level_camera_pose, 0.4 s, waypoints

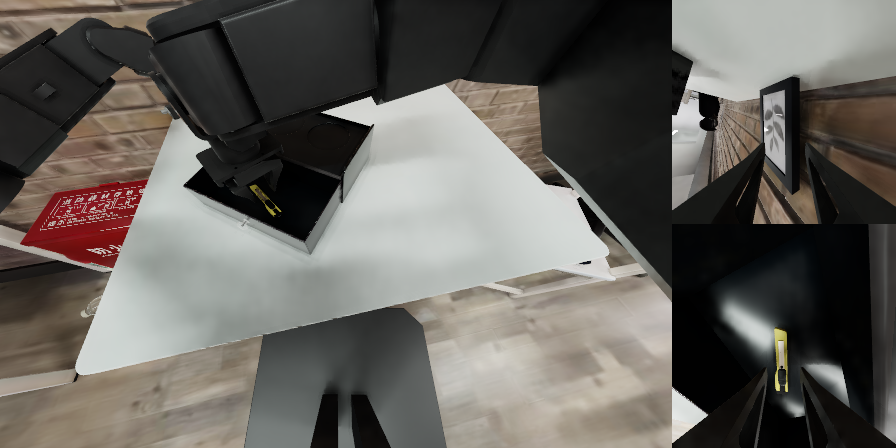R -136 265 222, 0 100 2, 75 -1 67, 37. L -290 206 529, 64 49 59, -74 20 64, 46. Base. Camera 299, -1 87 50, 100 1 0
R466566306500600502575499567037 L427552382564549559426520564046 B500500500

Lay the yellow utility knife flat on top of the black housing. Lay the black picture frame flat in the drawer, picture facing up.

R466571305501600501574499567036 L435558389565549559426521564045
